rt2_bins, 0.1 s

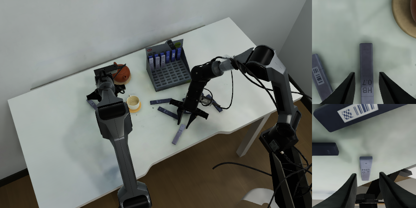R 232 -14 35, -34 47 -81, -81 -59 -1, 31. L 506 217 29, 35 -4 -94, -10 -99 0, 31. Camera -250 365 1123, 48 -25 -84, -46 -89 0

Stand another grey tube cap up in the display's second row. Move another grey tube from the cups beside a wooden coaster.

0 128 128 128 128 128 128 172 128 128 128 128 128 128 176
